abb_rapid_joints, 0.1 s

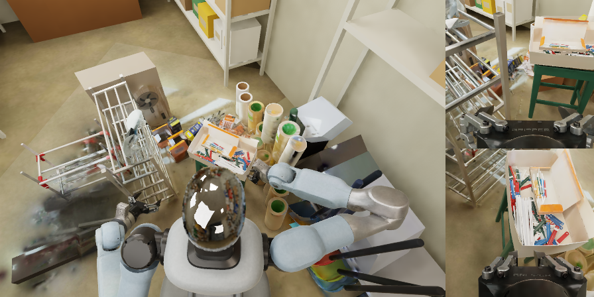R joints 39 23 -87 127 73 -41 12, 437 -137 589, 46 32 -83, 81 -53 25, 27. L joints 108 -79 -72 -137 -16 34 42, 299 322 580, 79 -23 -57, -28 -96 1, 104. Camera -172 -21 1708, 56 2 -83, 5 -100 1
T_ROB_R: MoveAbsJ [38.7,22.7,-86.7,127.2,73.0,-41.3,11.7], vmax, fine, tool0;
T_ROB_R: g_MoveTo 27.4;
T_ROB_L: MoveAbsJ [108.0,-79.5,-72.5,-136.6,-15.6,33.9,42.3], vmax, fine, tool0;
T_ROB_L: g_MoveTo 103.6;

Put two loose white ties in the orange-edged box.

T_ROB_R: MoveAbsJ [38.6,22.9,-86.8,127.1,73.1,-41.3,11.6], vmax, fine, tool0;
T_ROB_R: g_MoveTo 26.4;
